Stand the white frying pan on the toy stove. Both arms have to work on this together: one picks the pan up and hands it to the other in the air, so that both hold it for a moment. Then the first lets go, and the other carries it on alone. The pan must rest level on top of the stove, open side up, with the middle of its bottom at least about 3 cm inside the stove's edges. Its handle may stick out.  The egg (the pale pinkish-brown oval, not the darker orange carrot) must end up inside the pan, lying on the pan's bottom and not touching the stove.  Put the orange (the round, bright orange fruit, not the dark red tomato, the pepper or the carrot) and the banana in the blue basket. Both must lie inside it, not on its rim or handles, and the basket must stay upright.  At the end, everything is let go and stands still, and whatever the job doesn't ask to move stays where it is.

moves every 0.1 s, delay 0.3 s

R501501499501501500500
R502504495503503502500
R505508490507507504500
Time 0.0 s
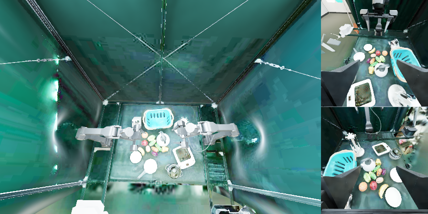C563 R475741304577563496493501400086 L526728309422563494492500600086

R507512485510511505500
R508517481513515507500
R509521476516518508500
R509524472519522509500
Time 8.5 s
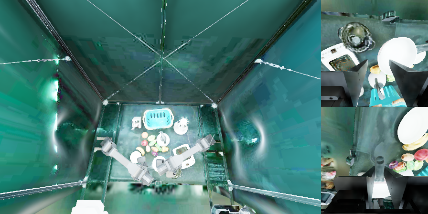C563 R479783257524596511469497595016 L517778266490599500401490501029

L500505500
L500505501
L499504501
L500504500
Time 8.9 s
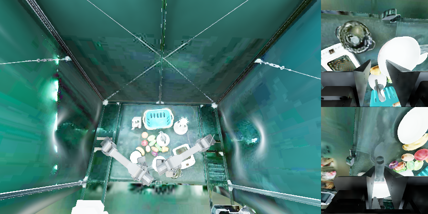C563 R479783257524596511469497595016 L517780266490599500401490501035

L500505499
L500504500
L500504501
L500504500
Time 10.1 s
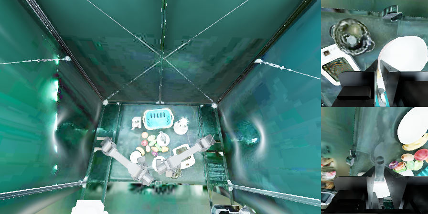C563 R479783258524596511469497595016 L517784266489599500401489501003

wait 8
R500500500500500500531
R500499499500500500531
R500500500500500501527
R500499500500500500506
R495492503
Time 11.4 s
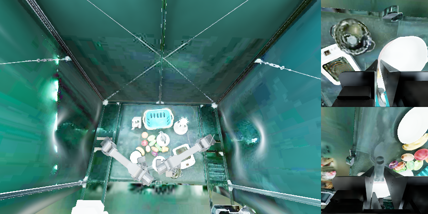C563 R479783258524596511469497595040 L517783266489599500401489501003

R491484505
R488482509496498497500
R486484510492497495500
R487487510489495493500
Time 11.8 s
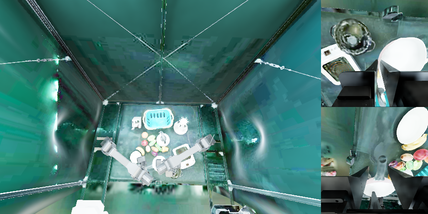C563 R477780259524597511469496595046 L517783266489599500401489501003

R487487509488495492500
R492493506485475496500
R498497502481455500500
R500500500479445502500
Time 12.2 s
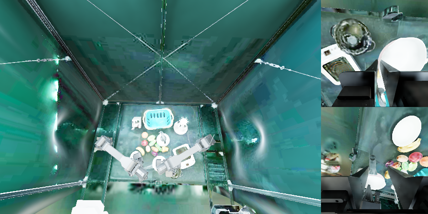C563 R472774262532595500464512593046 L517783266489599500401489501003

R500500499480445501500
R500500500480445502500
R500499500480445502500
R500500500488467501500
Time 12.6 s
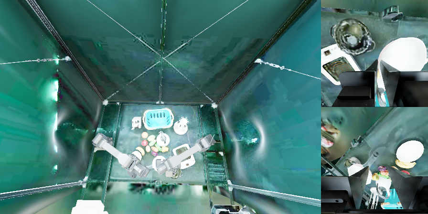C563 R471773262533594498416530544046 L517783266489599500401489501003

R500500500496489500500
hold
hold
hold
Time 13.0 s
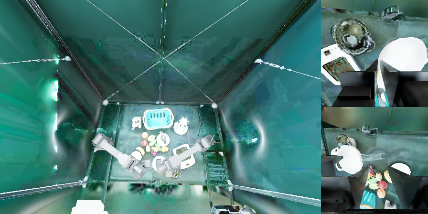C563 R471773262533595498406532493046 L517783266489599500401489501003

hold
L502500500500501500498
L508500501499504500498
L516501502498509499498
L524500503498513499498
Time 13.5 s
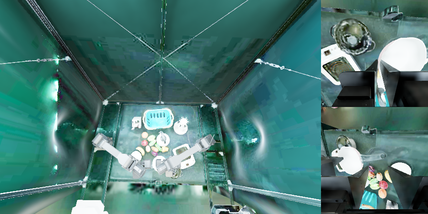C563 R471773262533595498406532494046 L517784266489599500401489502003

L531502504498516499498
L536504506498519499498
L540507509497521499498
L543509512497521499498
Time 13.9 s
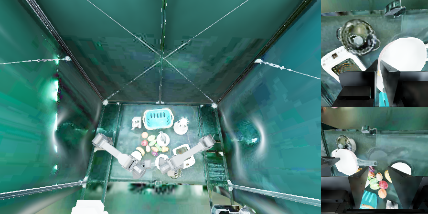C563 R471773262533595498406532494046 L526784268490599500402490518003

L544511513498521499498
L543513515498521499498
L541515515498520499498
L537516515498518500498
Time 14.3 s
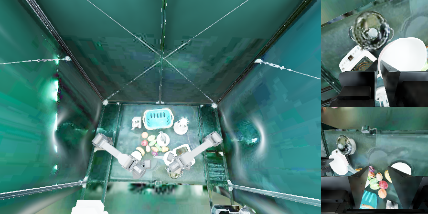C563 R471773262533595498406532494046 L543787272491600500411492546003

L531514513498515500498
L523511510499511500498
L514507506499506500498
L506503502
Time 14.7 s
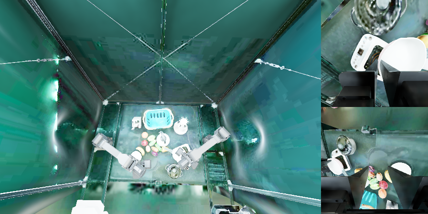C563 R471773262533595498406532494046 L558792278491600500426493567003

hold
hold
hold
hold
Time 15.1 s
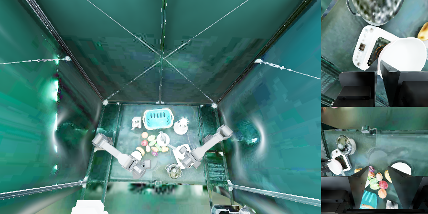C563 R471773262533595498406532494046 L561794280490600500430493571003

hold
L500506500
L499511499
L500515499
L500515500
L500512500
L500507500
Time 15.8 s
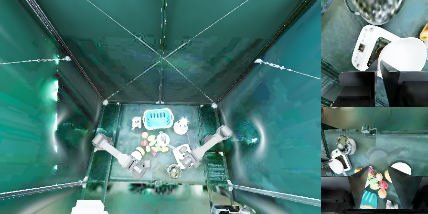C563 R471773262533595498406532494046 L561797279490600500430493571003

L500504499
L500502500501501499540
L500501500501500499540
L500499499500500500534
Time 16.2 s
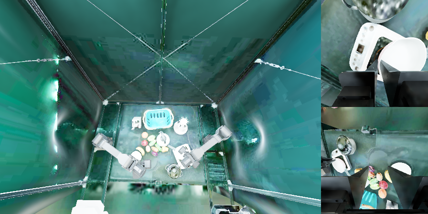C563 R471773262533595498406532494046 L561801279490600500430493571003

L500500500500500500512
L501488501
L501477501
L506463503499501501500
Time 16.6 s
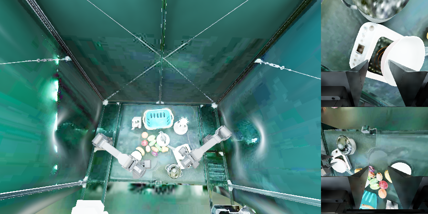C563 R471773262533595498406532494046 L561801279491600501430493571045

L513456507499502501500
L522457511497505502540
L529462515497507503540
L533466517496507503527
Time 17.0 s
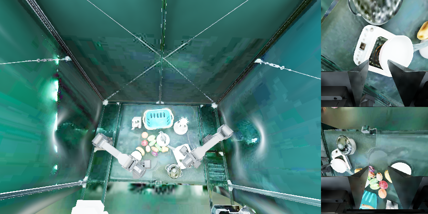C563 R471773262533595498406532494046 L563788280489599500431493572044

L534466517496506503506
L534466518496505503500
L535466519495504502500
L521480512497503501500
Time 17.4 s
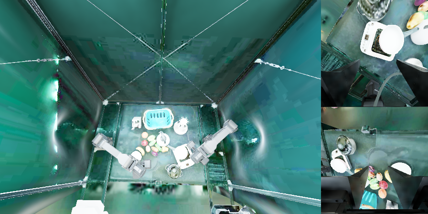C563 R471773262533595498406532494046 L574774286486599497437494577087

L507494504
hold
hold
hold
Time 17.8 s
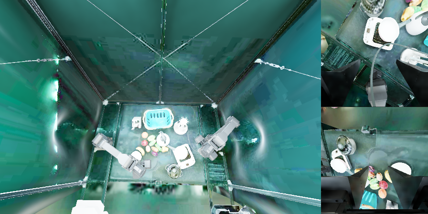C563 R471773262533595498406532494046 L584764292483598493441496581086

hold
R501508508499495502500
R501527528497483508500
R499550551495469515500
R490563566494458519500
R480563567494455519500
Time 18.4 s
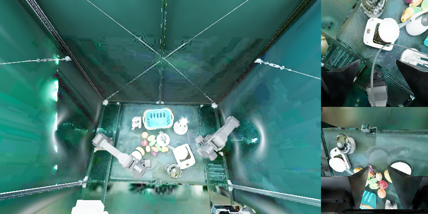C563 R471777266529596500405529485046 L584764292483598493442496581086

R475552556494460516500
R480533535496474511500
R491514513498489505500
R499503502
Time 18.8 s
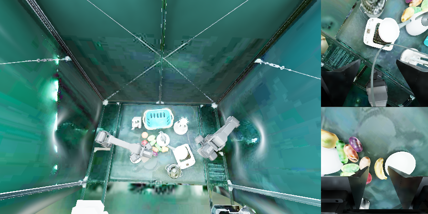C563 R465800292503600502427504432046 L584764292483598493442496581086

hold
hold
hold
R498505500500500499490
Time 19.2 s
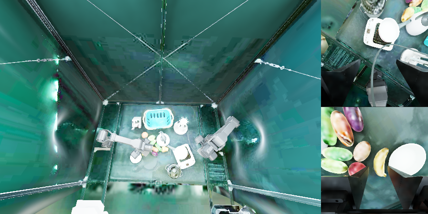C563 R463804295499600500434499425046 L584764292483598493442496581086

R497510501500500499490
R495513502
R498513501
R499515501
R500516500
R499516500
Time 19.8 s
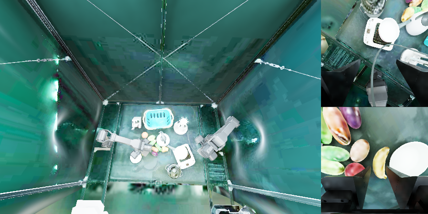C563 R462807296500600500434500425037 L584764292483598493442496581086

R500510500
R499506500
R498505500500500500486
R498503500500500500486
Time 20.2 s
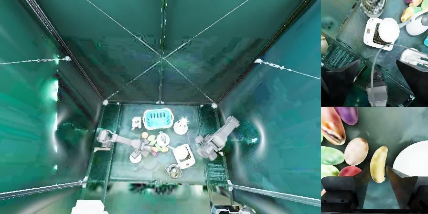C563 R462813295501600499434500425037 L584764292483598493442496581086

R499502501500500501489
R498503500500500501492
R498503500500500501492
R497503500501500501492
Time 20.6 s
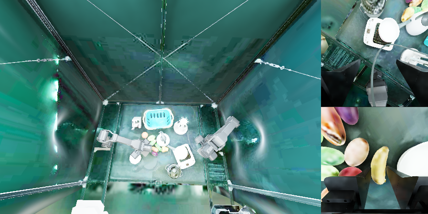C563 R462813296502600500434501425032 L584764292483598493442496581086

R498487501
R499473502500501501490
R506459512497505496490
R511454522495509493490
R516455530496510490490
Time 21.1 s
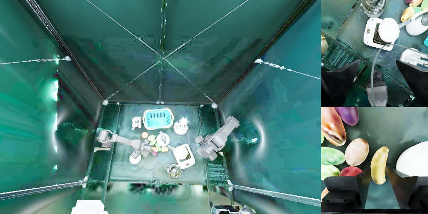C563 R462808296500600500434500425031 L584764292483598493442496581086

R518459534497509490504
R520461537498509489500
R520462538499510489500
R521463538501510489490
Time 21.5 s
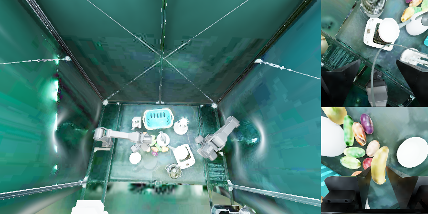C563 R467793305510599494426503432031 L584764292483598493442496581086

R521463538503511489490
R521464538504512489490
R521463538505512488504
R520464538506513488500
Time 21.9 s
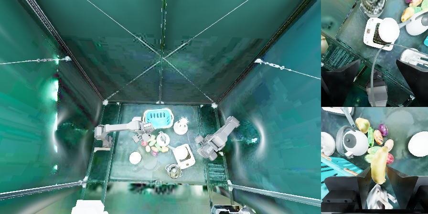C563 R476776322525596491419516444031 L584764292483598493442496581086

R521464538507513488500
R520465538508513489490
R519465537509513489490
R511480521506508494490
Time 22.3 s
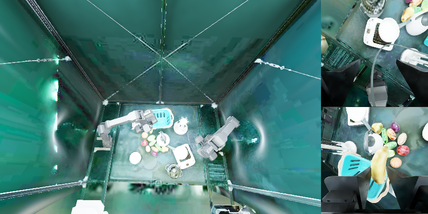C563 R485762338540591492414534461031 L584764292483598493442496581086

R504494507502503498504
R501501499
hold
R500500501500499500490
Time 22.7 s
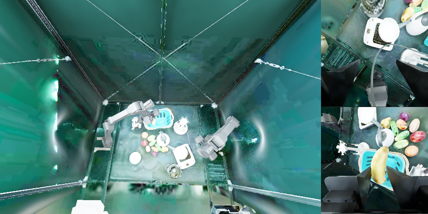C563 R490753347547588494414545474031 L584764292483598493442496581086

hold
hold
R507510505500501500504
R524536516500503501500
